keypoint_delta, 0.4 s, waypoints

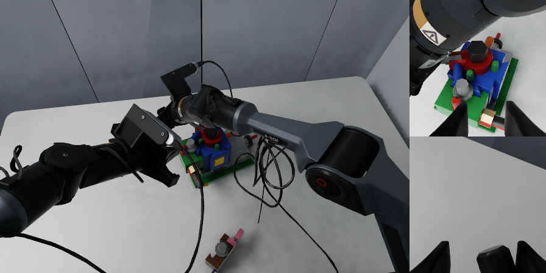R -85 581 461, -40 76 52, 81 3 58, 47. L -69 479 296, 56 61 56, 72 -2 -69, 28. Camera 710, 0 83 55, 100 0 0

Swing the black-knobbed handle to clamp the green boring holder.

R507501504502507497514501507 L500500500497500503503500497
